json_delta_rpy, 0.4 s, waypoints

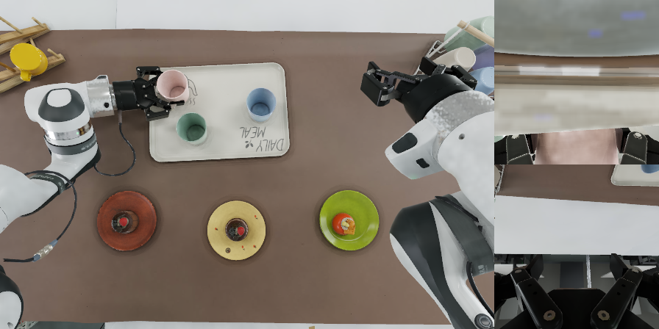R 674 -252 357, 74 8 -67, -9 100 2, 87. L 745 174 42, 22 -93 -30, 97 24 -1, 69. Camera 443 -1 862, 12 -1 -99, 0 -100 1

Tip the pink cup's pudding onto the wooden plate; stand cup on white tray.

{"right": {"position": {"x": -0.3, "y": -0.1, "z": -0.3}, "rotation": {"roll": -0.4, "pitch": -0.4, "yaw": -0.2}, "grip": 1.00}, "left": {"position": {"x": -0.2, "y": 6.2, "z": -1.9}, "rotation": {"roll": 0.4, "pitch": 0.0, "yaw": 1.2}, "grip": 1.00}}
